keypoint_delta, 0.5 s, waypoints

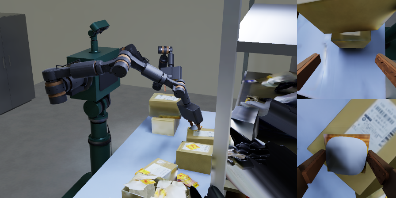R 252 751 1630, 34 92 21, 54 -1 -84, 52. L 148 689 2069, -1 81 -59, -97 14 22, 72. Camera 896, 0 34 94, 100 0 0

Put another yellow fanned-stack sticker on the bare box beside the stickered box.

R499510501506500492497499504 L499498496500503503501504504
